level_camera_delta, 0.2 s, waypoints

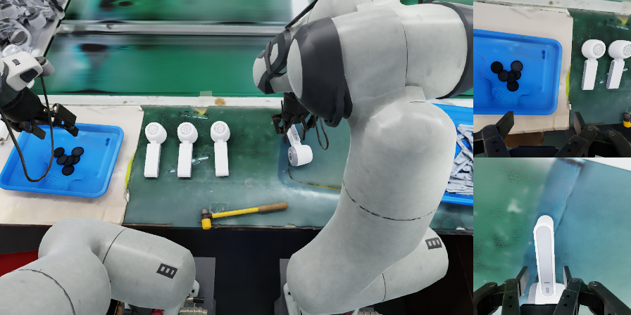R 162 876 532, 4 95 -32, 98 3 20, 54. L -443 685 429, 17 98 3, 98 -17 -1, 86. Camera 907, -1 88 47, 100 2 0

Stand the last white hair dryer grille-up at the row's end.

R500505503499500500499 L500500500500500500499
